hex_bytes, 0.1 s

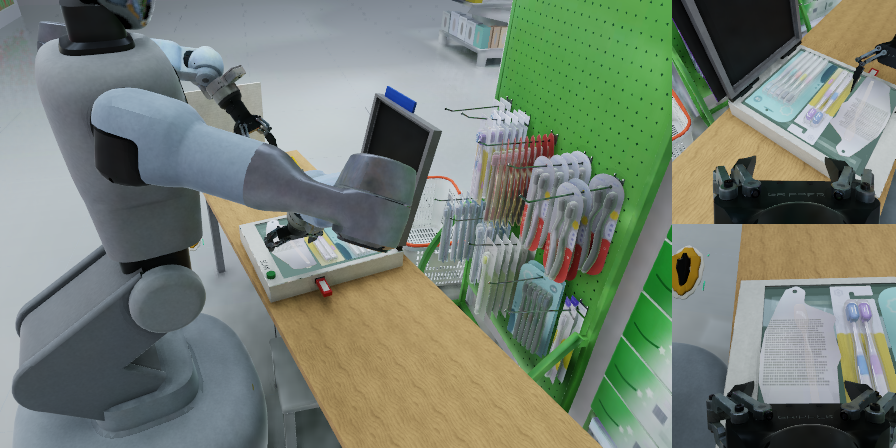R -113 719 1007, -23 82 52, 91 0 40, 98. L -186 589 1267, 57 74 -35, -52 0 -85, 76. Camera 1229, 0 54 84, 100 0 0

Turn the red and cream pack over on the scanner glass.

7F07FA8148008008000C880080080080080080043E
